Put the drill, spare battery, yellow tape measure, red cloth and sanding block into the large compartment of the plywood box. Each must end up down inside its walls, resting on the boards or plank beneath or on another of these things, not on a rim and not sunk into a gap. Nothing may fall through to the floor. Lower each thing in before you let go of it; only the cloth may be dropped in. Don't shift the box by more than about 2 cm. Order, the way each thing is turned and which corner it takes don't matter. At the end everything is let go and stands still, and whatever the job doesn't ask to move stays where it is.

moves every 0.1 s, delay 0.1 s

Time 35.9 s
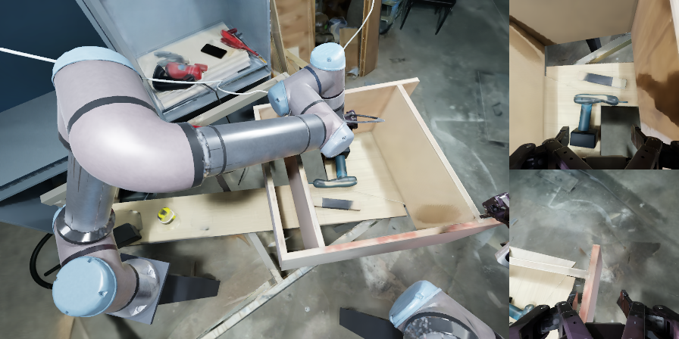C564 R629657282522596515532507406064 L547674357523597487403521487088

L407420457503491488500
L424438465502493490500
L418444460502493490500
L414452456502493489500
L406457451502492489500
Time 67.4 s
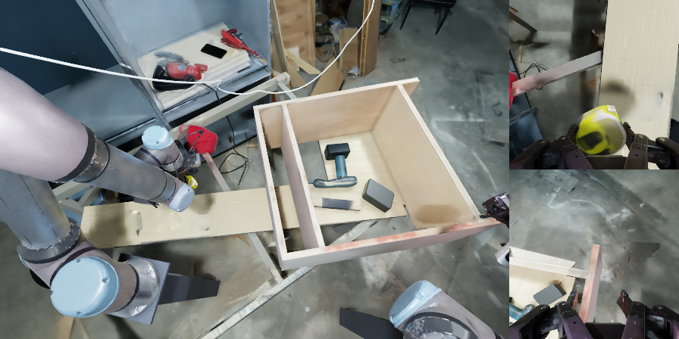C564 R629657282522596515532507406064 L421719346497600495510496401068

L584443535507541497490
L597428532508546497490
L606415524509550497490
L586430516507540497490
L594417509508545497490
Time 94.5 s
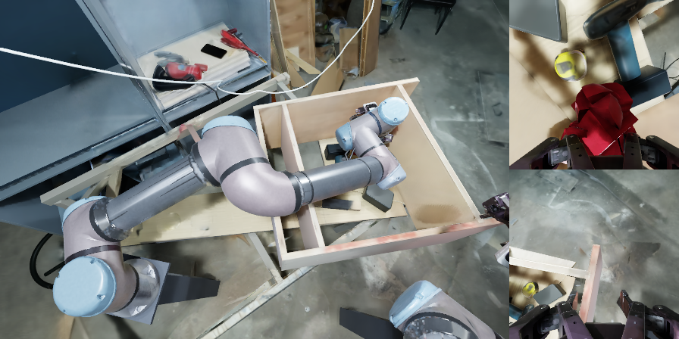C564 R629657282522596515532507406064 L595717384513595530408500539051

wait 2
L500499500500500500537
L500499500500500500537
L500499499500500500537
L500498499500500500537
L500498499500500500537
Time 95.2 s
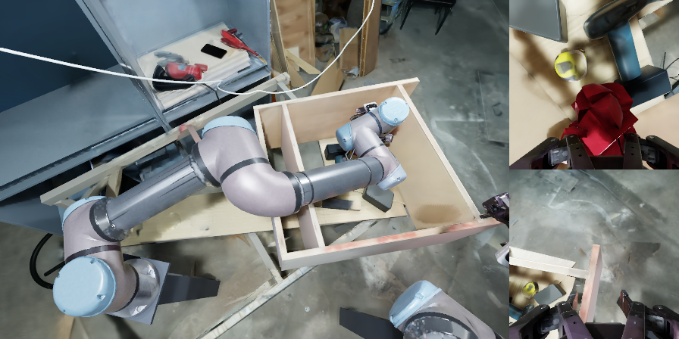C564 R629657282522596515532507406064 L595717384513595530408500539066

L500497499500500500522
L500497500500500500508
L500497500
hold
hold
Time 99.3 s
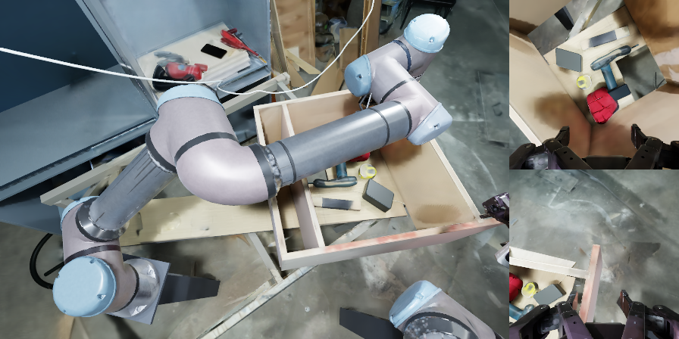C564 R629657282522596515532507406064 L587664374512598513408506540088

hold
hold
hold
hold
hold
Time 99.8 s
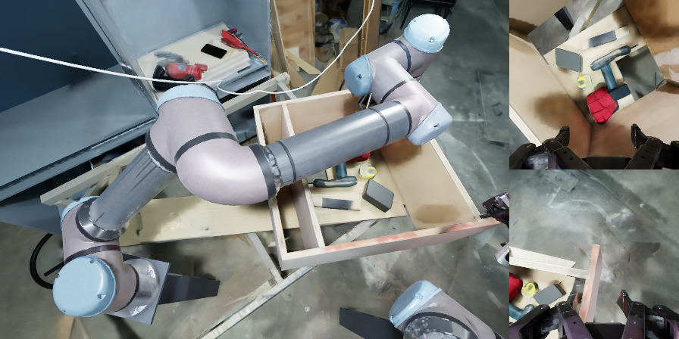C564 R629657282522596515532507406064 L587664374512599513408506540088

done
